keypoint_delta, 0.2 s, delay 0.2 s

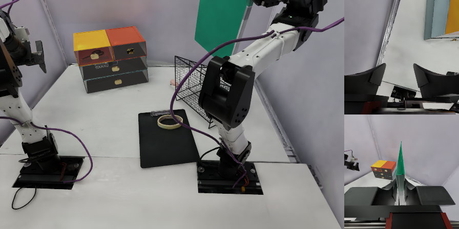R 227 123 693, -51 -19 84, 85 -2 52, 18. L -564 424 765, -15 80 58, 95 -4 31, 85. Camera 637, 0 65 76, 100 0 0

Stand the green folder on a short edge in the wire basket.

R508499501522504514492506494 L500500500504500501496500499
